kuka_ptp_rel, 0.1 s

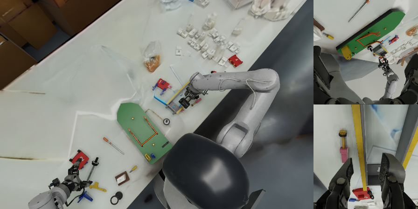R joints 75 -25 -95 -114 -37 -43 34, 310 -414 83, 3 0 -100, 100 -6 3, 43. L joints -43 -17 39 -87 -73 51 -55, 440 343 252, 17 -53 -83, 79 -43 44, 119. Camera 209 44 1186, 20 -22 -95, -74 -68 0

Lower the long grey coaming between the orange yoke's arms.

R: PTP_REL {A1 -0.57, A2 -1.48, A3 -0.23, A4 -0.01, A5 0.16, A6 0.40, A7 -0.65}
R: GRIP(42.3)
L: PTP_REL {A1 -1.70, A2 -0.49, A3 2.22, A4 -0.01, A5 -0.74, A6 -0.45, A7 0.26}
L: GRIP(120.0)
